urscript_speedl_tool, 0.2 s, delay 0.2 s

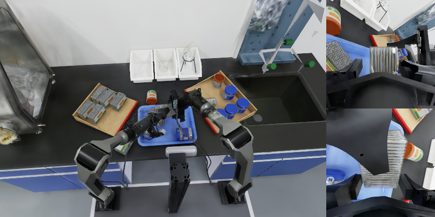R 39 872 572, -36 89 29, -27 -40 88, 68. L -18 867 550, 59 37 72, 65 -75 -15, 73. Camera 1032, -1 83 55, 100 1 0

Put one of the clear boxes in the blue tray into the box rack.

speedl(in_tool([0.000, 0.000, 0.000, 0.00, 0.00, 0.00]), a=5) # right
rq_move(101) # right
speedl(in_tool([-0.004, -0.005, 0.001, 0.01, -0.02, 0.00]), a=5) # left
rq_move(170) # left
